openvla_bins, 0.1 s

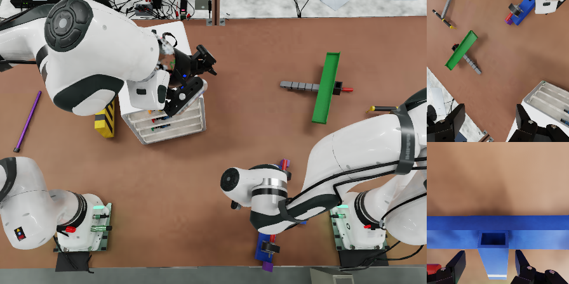R 230 261 958, 51 45 73, 26 -89 37, 69. L -27 -148 626, 43 0 90, -71 61 34, 70. Camera 1039, -1 -36 -93

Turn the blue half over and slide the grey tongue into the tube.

129 129 129 128 128 128 199 128 128 128 128 128 128 198
